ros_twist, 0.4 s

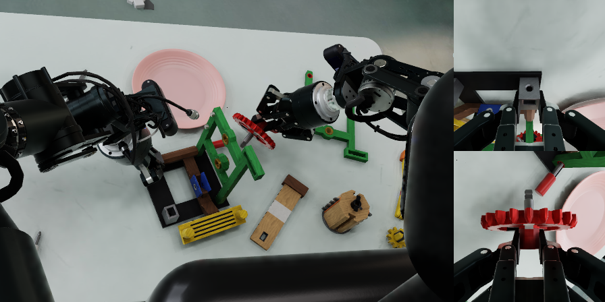R 450 -155 75, 25 38 -89, 46 76 46, 23. L 396 50 31, 14 -48 -86, 96 26 1, 25. Camera 3 203 857, 42 -30 -85, -15 -95 27

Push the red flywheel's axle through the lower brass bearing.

right_twist: {linear: {x: -0.058, y: 0.001, z: 0.006}, angular: {x: 0.28, y: 0.36, z: -0.50}}
right_gripper: {position: 0.006}
left_twist: {linear: {x: 0.000, y: 0.000, z: 0.000}, angular: {x: 0.00, y: 0.00, z: 0.00}}
left_gripper: {position: 0.009}
